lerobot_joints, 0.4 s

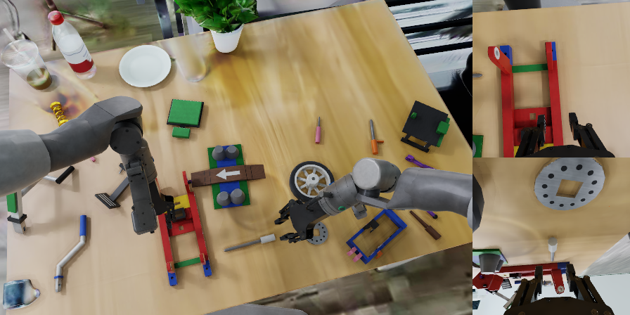R joints 86 34 -128 -86 -131 6 -42, 341 -59 60, -24 56 -79, -94 -35 3, 31. L joints -90 40 128 -78 -17 -43 -66, 322 217 60, -47 -17 -87, -35 94 0, 33. Camera 123 25 878, 43 4 -90, 10 -100 0
{"right_j1.pos": 86.4, "right_j2.pos": 34.3, "right_j3.pos": -128.0, "right_j4.pos": -85.6, "right_j5.pos": -131.3, "right_j6.pos": 5.6, "right_j7.pos": -42.3, "right_grip.pos": 43, "left_j1.pos": -89.8, "left_j2.pos": 40.1, "left_j3.pos": 128.4, "left_j4.pos": -77.7, "left_j5.pos": -17.0, "left_j6.pos": -43.1, "left_j7.pos": -65.7, "left_grip.pos": 46}

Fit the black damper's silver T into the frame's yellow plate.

{"right_j1.pos": 86.6, "right_j2.pos": 34.5, "right_j3.pos": -128.1, "right_j4.pos": -85.8, "right_j5.pos": -131.2, "right_j6.pos": 5.5, "right_j7.pos": -42.3, "right_grip.pos": 45, "left_j1.pos": -91.6, "left_j2.pos": 40.4, "left_j3.pos": 129.4, "left_j4.pos": -80.9, "left_j5.pos": -18.6, "left_j6.pos": -34.0, "left_j7.pos": -66.6, "left_grip.pos": 46}
